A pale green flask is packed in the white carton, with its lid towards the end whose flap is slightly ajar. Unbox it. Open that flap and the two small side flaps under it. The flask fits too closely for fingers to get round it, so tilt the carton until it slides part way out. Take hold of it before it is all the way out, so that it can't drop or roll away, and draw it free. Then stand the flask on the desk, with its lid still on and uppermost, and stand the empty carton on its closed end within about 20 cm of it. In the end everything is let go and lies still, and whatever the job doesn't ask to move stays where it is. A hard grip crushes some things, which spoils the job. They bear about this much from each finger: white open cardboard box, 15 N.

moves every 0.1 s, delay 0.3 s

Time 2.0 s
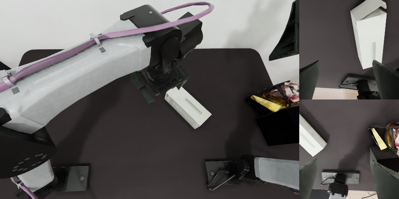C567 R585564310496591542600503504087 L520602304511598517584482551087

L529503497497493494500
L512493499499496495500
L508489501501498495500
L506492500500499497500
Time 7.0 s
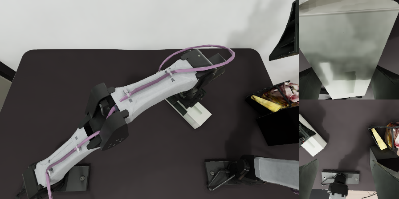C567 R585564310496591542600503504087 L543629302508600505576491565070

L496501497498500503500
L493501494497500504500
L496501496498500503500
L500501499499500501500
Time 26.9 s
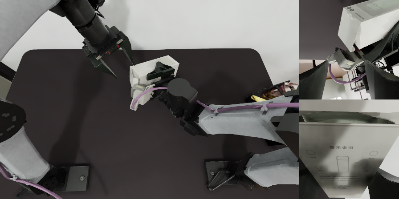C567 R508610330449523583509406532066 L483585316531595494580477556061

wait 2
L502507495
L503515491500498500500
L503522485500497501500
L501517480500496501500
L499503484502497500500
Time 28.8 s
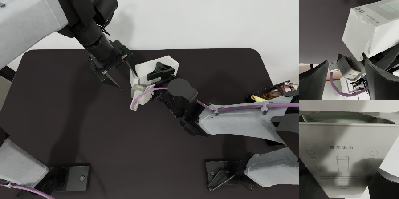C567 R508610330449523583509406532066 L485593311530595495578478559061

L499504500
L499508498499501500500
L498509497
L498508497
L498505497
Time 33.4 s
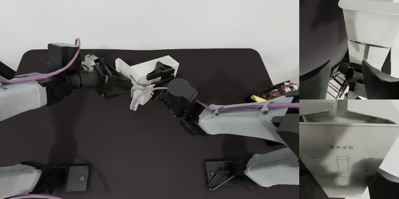C567 R508610330449523583509406532066 L482606315576555534539419543051

L505497495499503497500
L503498497
L502500498
hold
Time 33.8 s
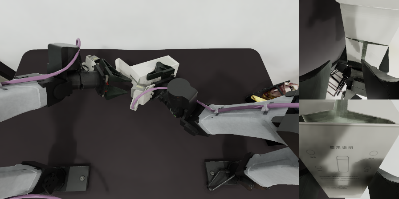C567 R508610330449523583509406532066 L483605314578553533537418544051

hold
hold
hold
hold
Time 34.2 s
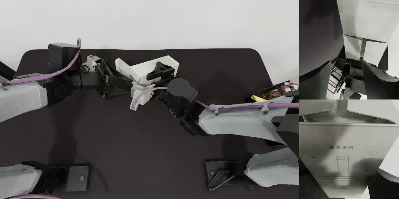C567 R508610330449523583509406532066 L483604313580552531536418544051

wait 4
L505502502500498501500
L510504504
L509507505499497502500
L505512506498496502500
L503515507497496502500
L502516505497497502500
L501515504497497503500
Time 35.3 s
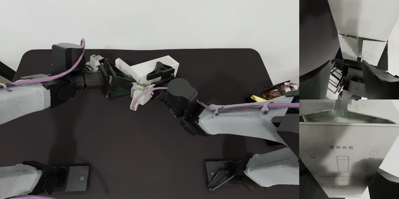C567 R508610330449523583509406532066 L487604313580550532536416542051

L500513503497497503500
L499512503497497503500
L499511503498498503500
L499511503498498503500
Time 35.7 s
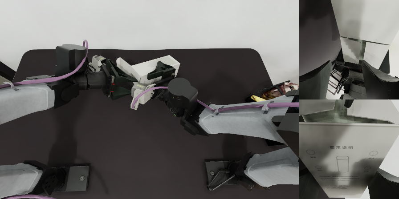C567 R508610330450523583510406532066 L488605314580550532535416542051

L498511503498498503500
L499509502498498502500
L498504502
L498504501
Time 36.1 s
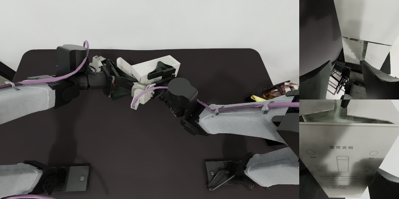C567 R509610330450524583509406532066 L488606314580551532536417543051

L498503501
L498503501
L498503501
L498502501
L498502501
L499502501
L499502501
L499502501
L499502501
L499502500
L499502500
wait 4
L496502497
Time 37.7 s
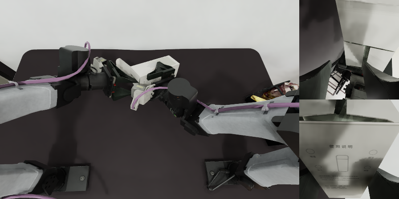C567 R508611330449524583509406533066 L488607314579552532536418544051

L493502494
L490502492
L488501490
R502500501 L487501489
R503500502 L487502489
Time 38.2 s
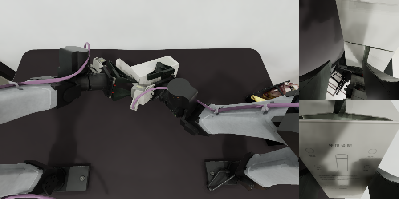C567 R508611329449524582508406533066 L487608314579552533536418544052

R504500502 L490506489
R504500502 L493509489
R504505501499501498500 L500501494503503498500
R503505500 L502500498504503496500
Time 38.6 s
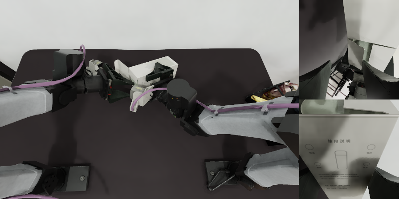C567 R507610329447523582510406532067 L484610312578554533536419546052

R501505499499500497500 L504501499504503496500
R500505499 L505503498503503496500
R500504499 L501491497507502490500
R499501499 L496478496511500484500
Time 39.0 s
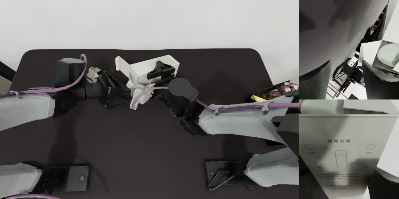C567 R507609330449522583512406532067 L482617309576556533538421547052

R499501499 L498456501513499477500
L504439505514499472500
L512430510514501471500
L515434509510502472500
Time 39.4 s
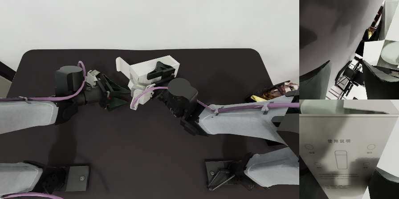C567 R508610330449523583511406533067 L480618310578547541531414540052

L518458507505503477500
L520477506502504481500
L520488504499504488500
L517487505498504493500
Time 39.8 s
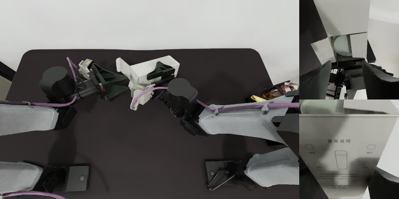C567 R508610330449523583510406532067 L481600315583514554505402519052

L515478507502504495500
L515475508505504495500
L513472506505504496500
L511470505505505496500
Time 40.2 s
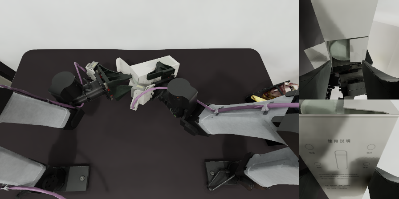C567 R508610330449523583510406532067 L485601317584509553496403523052

L509469504506505496500
L509466502508505495500
L508468500508505496500
L508468499509505496500
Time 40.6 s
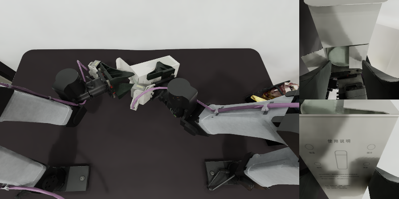C567 R508610330449523583510406532067 L486602319584510554496403525052

L508467499509505495500
L508466499509505495500
L507471499508505496500
L505481498505504497500
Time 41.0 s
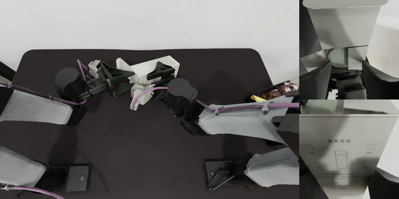C567 R508610330449524583509406533067 L487601319584510554496403526052

L503492496502503499500
L502497496
L501497497
L501498498
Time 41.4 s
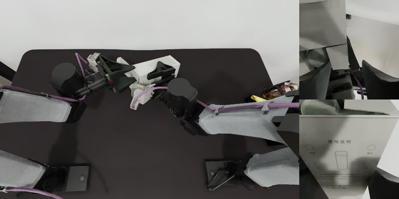C567 R508610330450523583510406532067 L488594320585504553493402519052

hold
hold
hold
L497496498
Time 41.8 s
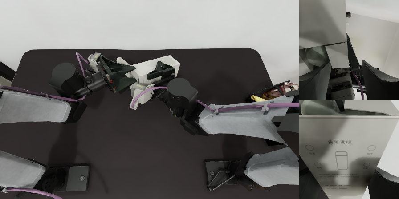C567 R508610330450523583510406532067 L488594319586504551493402519052

L493494497
L490492495
R501504499 L487493494
R501506499 L486495495
R501508499 L486496496
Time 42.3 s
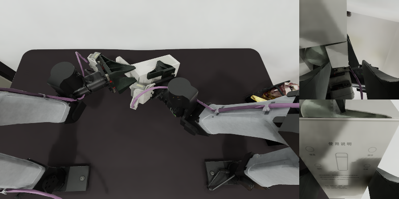C567 R508609330450522583511406531067 L488592319586503550493402519052

R501508499 L489496500
R501506499 L491500503496498501500
R501506499 L494500507496498501500
R501506499 L496495511497497501500
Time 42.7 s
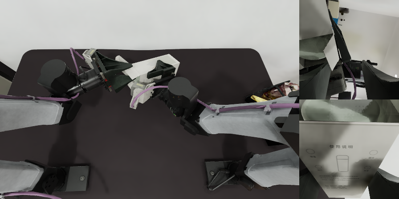C567 R508609330449522583511406532067 L487586317587500549492401515052

R501506499 L499491514499497501500
R501504499 L500489514500497500500
R501503499 L492497507497496505495
R501502499 L484506499492494510495
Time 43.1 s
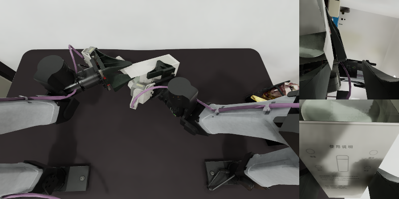C567 R508609330449522583511406532067 L487584317588503548493402518052

R501502499 L480523491494497512492
L479537489499500511495
L481564486496504511492
L484583479492507511494
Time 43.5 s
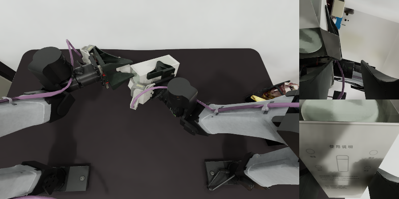C567 R508610330450523583510406532067 L486582316587511548498403526046

L489567485492506509500
L491546489493503506500
L493525494497501504500
L492523497496499503500
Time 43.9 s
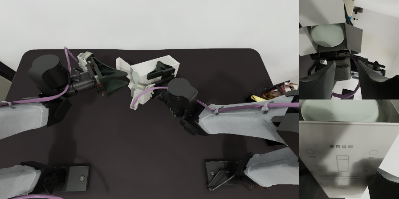C567 R508610330450523583510406532067 L482594313588518544507403525037

L492523497495499503500
L492523498494498503500
L494520498495499502500
L497513499497499502500
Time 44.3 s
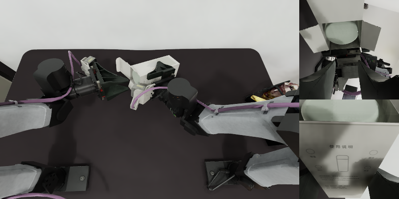C567 R508610330450523583510406532067 L482597311589519541509404525037

L498506500
hold
hold
hold
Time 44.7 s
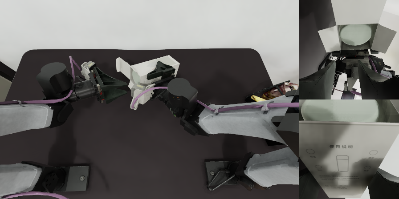C567 R508610330450523583510406532067 L480602311588523541511405529037

hold
R502491499502502492500
R505482498503505484500 L499498502
R504466499507505481500 L499498503
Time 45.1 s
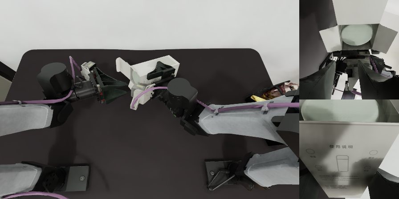C567 R508610330450523583510406532067 L480603310588523541512405529037

R501441507514505485500 L499497503
R499432510516505486500 L500496503
R500438509515506483500 L501495503
R501444506513506481500 L501494504
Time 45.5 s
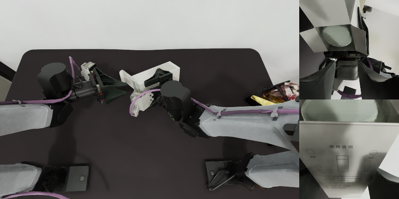C567 R510615326456538581489408537067 L480603311588524541512405530037

R501444505513507481500 L502492505
R501442505513508482500 L503491506
R500440504514508482500 L504489507503500499500
R500440503513509482500 L505488508503500499500
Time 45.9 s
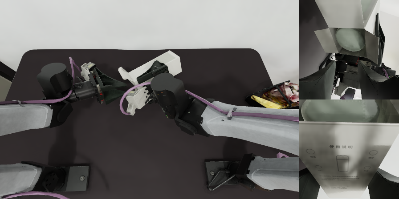C567 R509604326466542584467411531067 L480604310588525541512406531037

R501443502513509481500 L506487508503500499500
R500445502513510481500 L503488508503500499500
R500450502512511480500 L501490507503500499500
R499457501511512479500 L500492506503500499500
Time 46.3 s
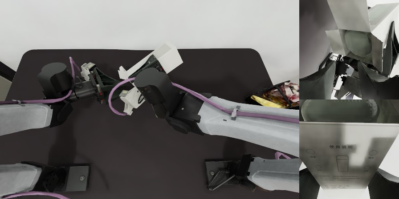C567 R507594326478543588446420526067 L480603311588525541512406532037

R498460500510512478500 L500493506503500499500
R501468501509510486500 L495499503503500499500
R504473503508508494500 L490504501503500499500
R507479503507506498500 L490509497
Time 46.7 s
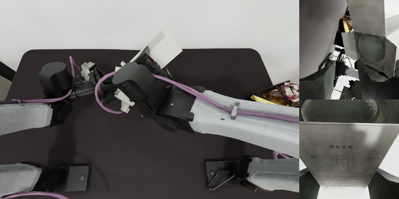C567 R504584324492540591430433523067 L480603311588525541512406532037

R505483503505505499500 L492513493
R504485503504504500500 L496508493500503499500
R503485503504504501500 L498505495500503499500
R502488502503503501500 L500503495500503499500
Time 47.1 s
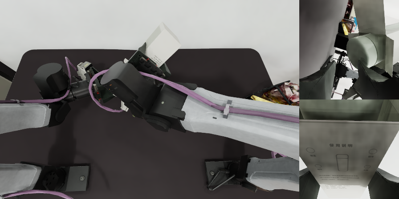C567 R504580324500536593425439524067 L476604312587524544511405530037

R502492501502502501500 L501502496
R506504504500499507500 L501501496
R511514507498496514500 L500501496
R515525507496494519500 L499501495
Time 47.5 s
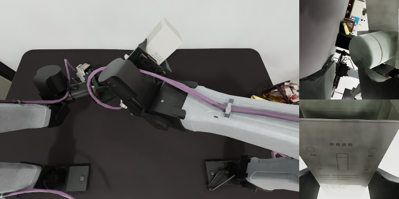C567 R504577325502533594425438523067 L475606311587523543511405529037

R518530506494492520500 L499500495
R514529504494491523500 L499497497500502500511
R512528503494490525500 L498495498500501500511
R509528503493491526500 L498491499501501500517
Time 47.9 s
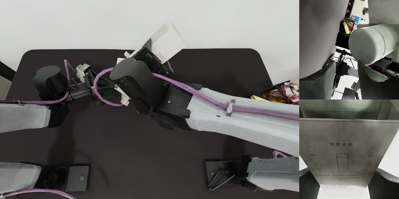C567 R507581327497532595433429522067 L475606311587523543511405529037

R507529502493491526500 L498486500503501499511
R505530501494491527500 L499484501504501499517
R503530499494491527500 L499484501504501499511
R502531498493491526500 L499483502504501499517
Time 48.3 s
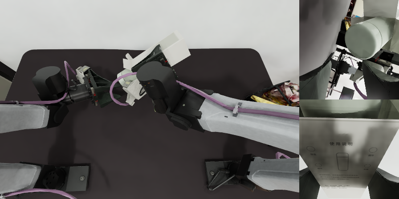C567 R512590330486533593450416522067 L474607310587525542511406533055

R499533498493491526500 L499483503504501499511
R497538498492492526500 L499482503504501499515
R495544497491492525500 L499482504505501499509
R494548494490492524500 L500482505506502499505
